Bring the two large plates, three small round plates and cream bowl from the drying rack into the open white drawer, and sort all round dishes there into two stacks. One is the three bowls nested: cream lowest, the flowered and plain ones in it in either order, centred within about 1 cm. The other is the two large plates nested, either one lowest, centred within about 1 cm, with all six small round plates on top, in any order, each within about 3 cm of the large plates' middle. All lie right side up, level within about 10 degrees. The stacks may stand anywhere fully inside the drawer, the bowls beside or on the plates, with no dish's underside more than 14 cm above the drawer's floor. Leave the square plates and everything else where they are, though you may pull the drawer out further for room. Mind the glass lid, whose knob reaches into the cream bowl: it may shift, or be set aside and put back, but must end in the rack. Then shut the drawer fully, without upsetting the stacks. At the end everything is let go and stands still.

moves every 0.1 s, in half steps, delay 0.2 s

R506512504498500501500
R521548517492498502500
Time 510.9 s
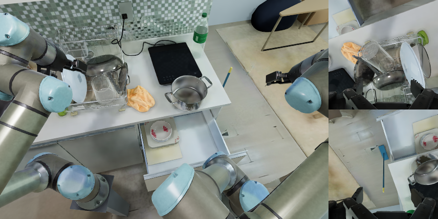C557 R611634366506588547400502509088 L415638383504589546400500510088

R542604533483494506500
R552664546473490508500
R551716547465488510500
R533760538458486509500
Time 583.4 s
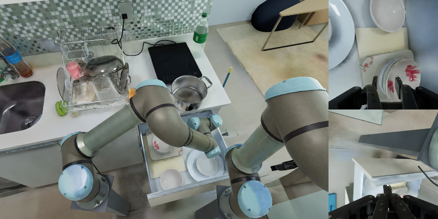C557 R636729314446584503419450468000 L538790376450587498413450497035

L508484518500514500500
L506490508500506500500
L503496501
hold
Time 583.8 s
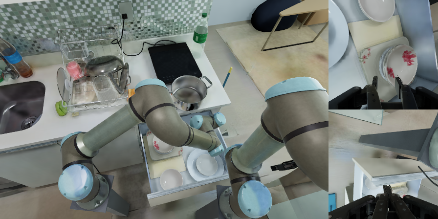C557 R636729314446584503419450468000 L539787380450586504414450508035

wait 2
L496510500
L488520499
L482530500
L484524499
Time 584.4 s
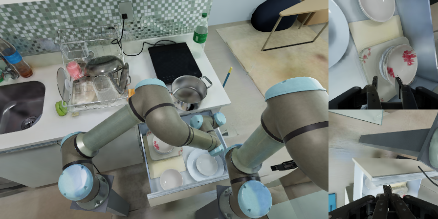C557 R636729314446584503419450468000 L539787380450586504414450508035

L485524500
L485526500
L480532500
L480530500
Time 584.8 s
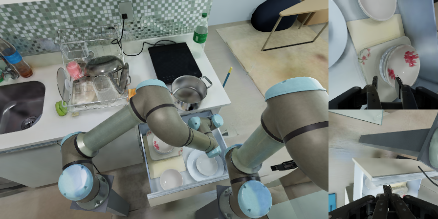C557 R636729314446584503419450468000 L537791380450586504414450508035

L480530500
L480530500
L485522500
L485522500
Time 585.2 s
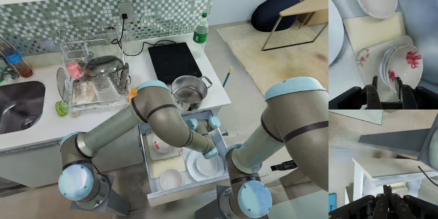C557 R636729314446584503419450468000 L534797380450586504414450508035

L485524500
L480530500
L480530500
L480530500
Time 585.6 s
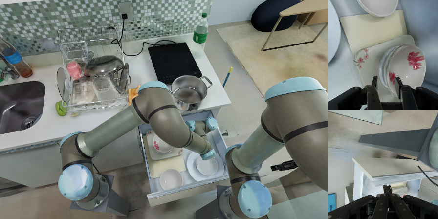C557 R636729314446584503419450468000 L531801380450586504414450508035

L480532500
L482526500502500499500
L482526500
L482526500
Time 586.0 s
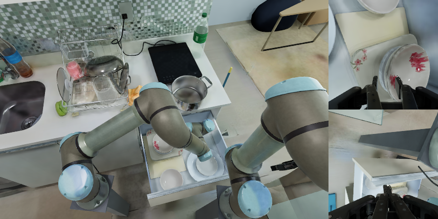C557 R636729314446584503419450468000 L529806380450587504414450508035

L483530501
L481530502
L481528502
L480528500
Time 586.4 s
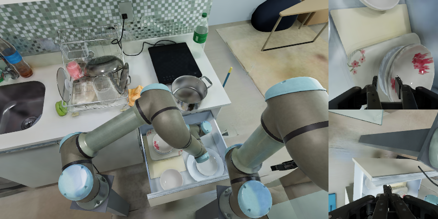C557 R636729314446584503419450468000 L526810380450587505414450507035

L481530502
L487520501498500501465
L492510502498500501464
L498500501500500500467
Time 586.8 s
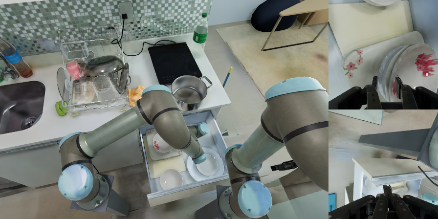C557 R636729314446584503419450468000 L523815381450587505414450507034

L497502499500500500482
L497502499500500500491
L499500498500500500491
L497500499500500500491
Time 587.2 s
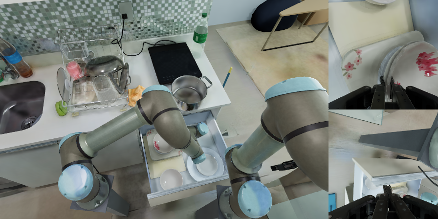C557 R636729314446584503419450468000 L523816381450587505414450507009

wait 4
L500478496
L502454490
L505426469500492496491
L509418449500486491491
L511414424500476487491
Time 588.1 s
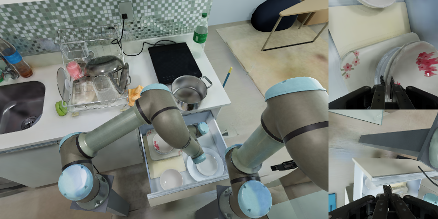C557 R636729314446584503419450468000 L523809379451587504413450507009

L515416414500474485491
L514430421500474485491
L512444437501480488491
L507472468501490493491
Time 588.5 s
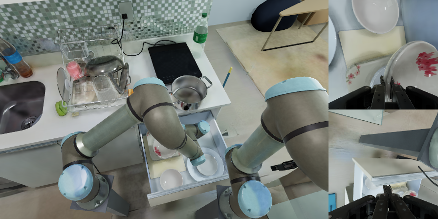C557 R636729314446584503419450468000 L524796366457590498410457495009

L503488488
hold
hold
hold
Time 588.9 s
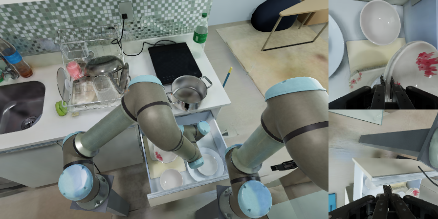C557 R636729314446584503419450468000 L526791361461592495409461489009

hold
L500502496500496500491
L500512487499486498491
L502528475499470498491
L498544463498454496491
L500552453499442498491
L501554445499436498491
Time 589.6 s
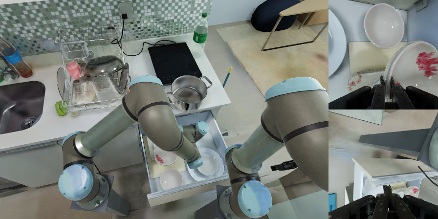C557 R636729314446584503419450468000 L526795357464593489411462475009

L499556441496432502491
L499552441495430503491
L500548443493432503491
L500540447494438505491
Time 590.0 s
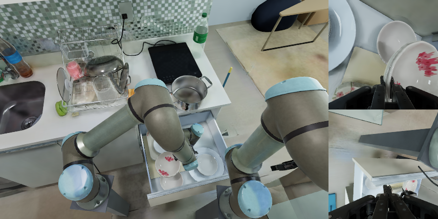C557 R636729314446584503419450468000 L526803348471593476425462445009

L499534454494446507491
L499524465494458507491
L499516478495474504491
L498506490496490502491
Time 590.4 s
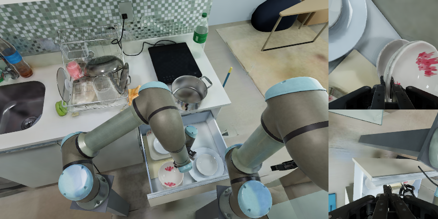C557 R636729314446584503419450468000 L526810339479591463452458423009

hold
hold
hold
hold
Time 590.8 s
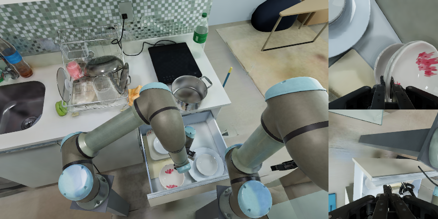C557 R636729314446584503419450468000 L526812337481590460459456421009

L501512497
L502524495
L504534494501500502491
L505526496
L503526496
L501528497
L503532496
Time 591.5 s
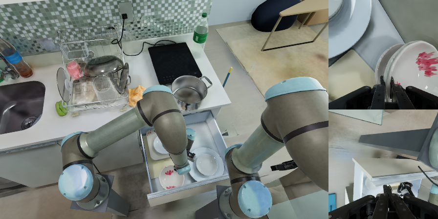C557 R636729314446584503419450468000 L526817336480589460459455420009

L504528498
L504524498
L502514499502500499519
L502506499502500499519
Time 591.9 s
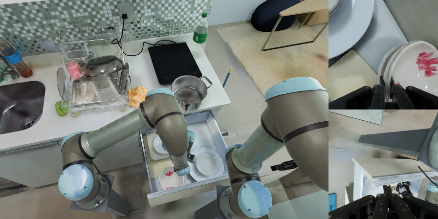C557 R636729314446584503419450468000 L526822336480589460459455420009

L500502500500500500519
L500502500501500502508
hold
hold
